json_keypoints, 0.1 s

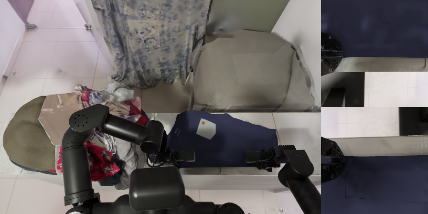R 236 -511 18, 1 -4 -100, 100 1 1, 9. L 230 -96 20, 0 -31 -95, -100 -2 0, 9. Camera 20 -28 1103, 45 1 -89, 0 -100 -1
{"right": {"points": [234.0, -505.4, 137.6, 221.0, -510.7, 17.5, 250.1, -510.5, 17.9]}, "left": {"points": [229.0, -58.3, 134.3, 214.9, -96.1, 20.3, 244.1, -95.6, 20.3]}}

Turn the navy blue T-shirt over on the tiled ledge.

{"right": {"points": [232.4, -505.5, 141.9, 223.8, -510.9, 21.9, 243.8, -510.7, 22.1]}, "left": {"points": [227.8, -57.5, 137.0, 218.0, -94.6, 22.9, 238.0, -94.3, 22.8]}}
